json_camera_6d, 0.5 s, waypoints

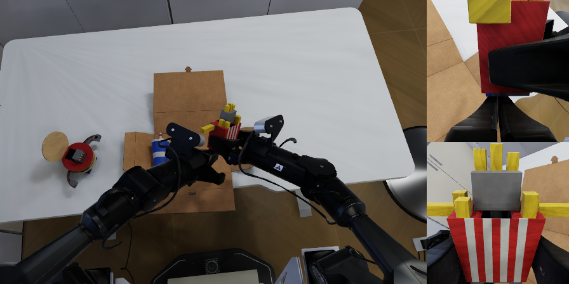R 21 -10 704, -81 -36 47, 57 -25 78, 60. L -1 31 714, 56 -23 80, 81 38 -46, 0. Camera 854, -1 -36 -93
{"right": {"position": [0.021, -0.010, 0.704], "rotation": [0.164, -0.898, -0.408, 0.570, -0.252, 0.782], "gripper": 0.060}, "left": {"position": [-0.001, 0.031, 0.714], "rotation": [0.195, -0.899, -0.393, 0.805, 0.376, -0.459], "gripper": 0.000}}

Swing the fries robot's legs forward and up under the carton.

{"right": {"position": [0.021, -0.008, 0.705], "rotation": [0.153, -0.901, -0.405, 0.564, -0.257, 0.785], "gripper": 0.020}, "left": {"position": [-0.026, 0.049, 0.691], "rotation": [0.163, -0.897, -0.411, 0.808, 0.360, -0.466], "gripper": 0.000}}
